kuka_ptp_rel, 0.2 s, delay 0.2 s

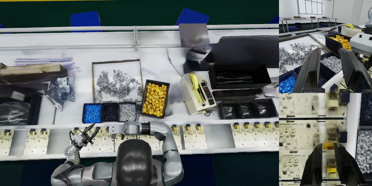R joints -83 -5 64 2 47 79 17, 194 97 103, -2 33 -94, 100 3 -1, 16. L joints 13 81 -40 4 -94 -71 -58, 202 224 208, 72 -68 12, -69 -73 1, 28. Camera 78 3 1079, 34 -1 -94, 1 -100 1

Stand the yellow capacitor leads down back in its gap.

R: PTP_REL {A1 -0.05, A2 -0.29, A3 0.10, A4 -0.16, A5 0.19, A6 -0.08, A7 0.03}
R: GRIP(0.0)
L: PTP_REL {A1 -0.04, A2 -0.58, A3 0.51, A4 0.62, A5 0.34, A6 0.11, A7 -0.24}
L: GRIP(28.5)
